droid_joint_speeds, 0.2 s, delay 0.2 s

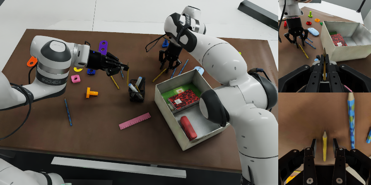R joints 22 54 -11 -57 32 92 45, 645 -107 14, -35 30 -89, -60 -80 -3, 37. L joints -24 -12 0 -137 -80 129 101, 473 76 230, 15 -87 -47, -95 -27 18, 6. Camera -8 -38 847, 51 6 -86, 9 -100 -2

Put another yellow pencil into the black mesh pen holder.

[0.01, -0.05, 0.00, -0.08, -0.01, 0.05, 0.02, 0.58, 0.00, 0.00, 0.00, 0.00, 0.00, 0.00, 0.00, 1.00]
